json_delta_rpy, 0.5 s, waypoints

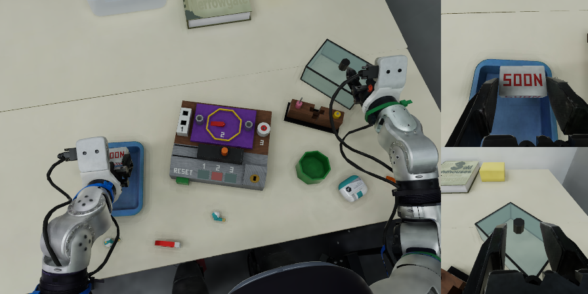R 409 -320 113, 94 -9 -34, -10 -100 0, 33. L 358 198 60, 75 -11 -65, -12 -99 2, 48. Camera 104 41 686, 34 -8 -94, -23 -97 0

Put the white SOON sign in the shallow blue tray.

{"right": {"position": {"x": 0.1, "y": 0.0, "z": 0.2}, "rotation": {"roll": -0.1, "pitch": 0.0, "yaw": 0.0}}, "left": {"position": {"x": 3.5, "y": 16.8, "z": -36.4}, "rotation": {"roll": 0.5, "pitch": -1.0, "yaw": 1.1}, "grip": 0.06}}
